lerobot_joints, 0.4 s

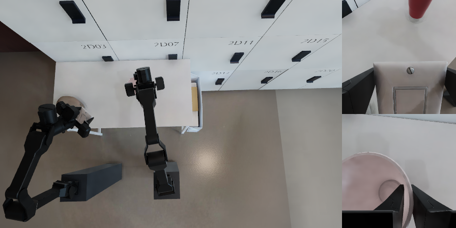R joints 8 122 107 -43 -9 0, 528 -146 129, 49 22 -84, 22 -97 -13, 5. L joints -11 85 71 -39 21 25, 367 115 198, 49 -46 -74, -69 -73 0, 67. Camera 200 -286 1119, 17 0 -99, -3 -100 -1
{"right_j1.pos": 8.5, "right_j2.pos": 122.4, "right_j3.pos": 107.1, "right_j4.pos": -43.2, "right_j5.pos": -8.8, "right_j6.pos": -0.1, "right_grip.pos": 6, "left_j1.pos": -11.0, "left_j2.pos": 84.5, "left_j3.pos": 71.0, "left_j4.pos": -38.9, "left_j5.pos": 21.2, "left_j6.pos": 25.0, "left_grip.pos": 78}

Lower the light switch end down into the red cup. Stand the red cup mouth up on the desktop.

{"right_j1.pos": 20.8, "right_j2.pos": 124.3, "right_j3.pos": 109.0, "right_j4.pos": -42.6, "right_j5.pos": -5.0, "right_j6.pos": 6.1, "right_grip.pos": 0, "left_j1.pos": -11.0, "left_j2.pos": 84.5, "left_j3.pos": 71.0, "left_j4.pos": -38.9, "left_j5.pos": 21.2, "left_j6.pos": 25.0, "left_grip.pos": 72}
